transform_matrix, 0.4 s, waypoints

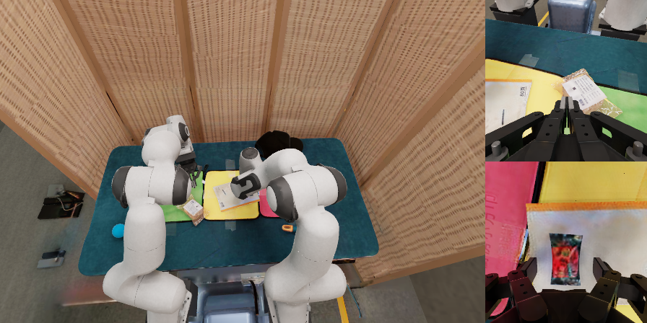R 487 -101 32, 0 0 -100, -25 97 -1, 68. L 469 164 130, -71 -22 -66, -30 95 0, 1. Camera -98 -36 1208, 54 -3 -84, -3 -100 2
right matrix: -0.969 -0.248 0.004 0.487 -0.248 0.969 -0.005 -0.101 -0.003 -0.005 -1.000 0.032; gripper: 0.068
left matrix: -0.633 -0.299 -0.715 0.469 -0.197 0.954 -0.225 0.164 0.749 -0.002 -0.662 0.130; gripper: 0.001

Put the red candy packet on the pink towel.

right matrix: -0.970 -0.243 0.000 0.486 -0.243 0.970 0.002 -0.100 -0.001 0.002 -1.000 0.023
left matrix: -0.632 -0.299 -0.714 0.470 -0.198 0.954 -0.224 0.164 0.749 0.000 -0.663 0.131; gripper: 0.000
